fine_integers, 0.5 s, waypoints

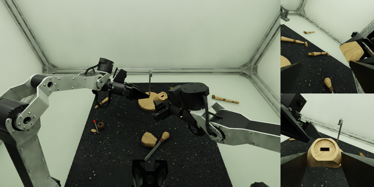R 317 -50 192, 76 48 -43, 55 -84 4, 51. L 364 14 175, -1 -95 -31, -81 -18 56, 88. Camera -44 9 591, 70 4 -71, 3 -100 -3
31724,-4971,19170,-23381,-7286,-14921,5098,36358,1359,17523,17262,-8817,6312,8750

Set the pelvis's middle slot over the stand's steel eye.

44504,-1870,24824,-27726,-2625,-12422,3982,44406,2684,16224,15047,-10314,11885,8780
